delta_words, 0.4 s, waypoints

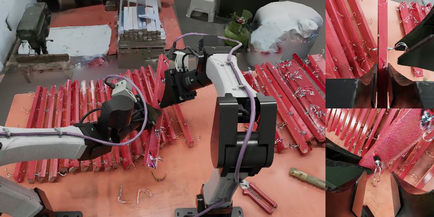R 14 575 490, -74 64 20, 60 51 61, 40. L -24 595 466, 47 30 83, 76 -62 -20, 15. Camera 764, 0 78 63, 100 0 0

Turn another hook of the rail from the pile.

R right 0 tipaway 0 close 33 L close 15
